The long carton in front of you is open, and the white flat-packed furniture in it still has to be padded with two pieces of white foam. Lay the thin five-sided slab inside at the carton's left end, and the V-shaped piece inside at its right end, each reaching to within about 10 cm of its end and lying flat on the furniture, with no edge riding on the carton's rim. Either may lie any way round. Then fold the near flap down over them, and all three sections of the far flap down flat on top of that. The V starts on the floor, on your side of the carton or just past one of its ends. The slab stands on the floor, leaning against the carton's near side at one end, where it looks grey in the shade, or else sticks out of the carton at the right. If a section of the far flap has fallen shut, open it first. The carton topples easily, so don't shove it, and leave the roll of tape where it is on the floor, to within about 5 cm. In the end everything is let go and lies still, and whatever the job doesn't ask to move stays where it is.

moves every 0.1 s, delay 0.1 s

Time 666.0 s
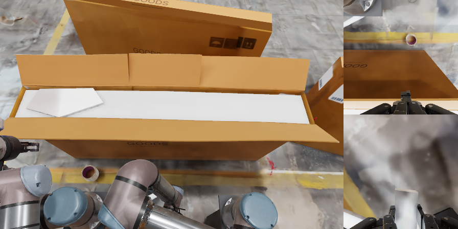C559 R465835285494598519446513417035 L376681327502591542400500503001

R532384501495513488490
R532384505494513489490
R533384508493513490490
R531384509493513491490
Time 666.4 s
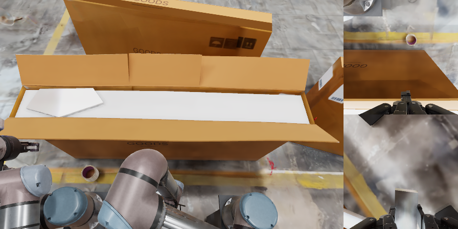C559 R472807284506599516439516422035 L376681327502591542400500503001

R528383510493512492490
R524383512492511494490
R520382513492511495490
R519382514492510497490
